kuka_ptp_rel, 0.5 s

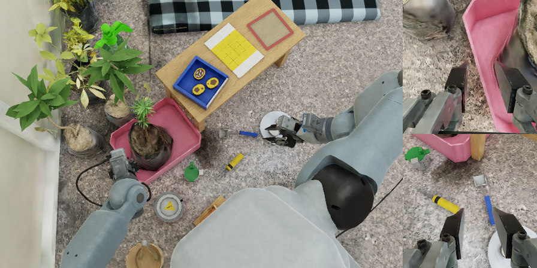R joints -107 -10 -11 112 55 30 12, 203 -353 190, 52 37 -77, 58 -82 -1, 32. L joints 22 -54 58 -95 -83 20 -49, 460 58 122, 53 -14 -84, -35 -93 -7, 28. Camera 96 18 1436, 19 -16 -97, -65 -76 0

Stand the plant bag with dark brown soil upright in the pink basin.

R: GRIP(32.4)
L: PTP_REL {A1 3.25, A2 -2.98, A3 -3.51, A4 2.98, A5 -4.18, A6 -5.03, A7 -4.89}
L: GRIP(28.4)
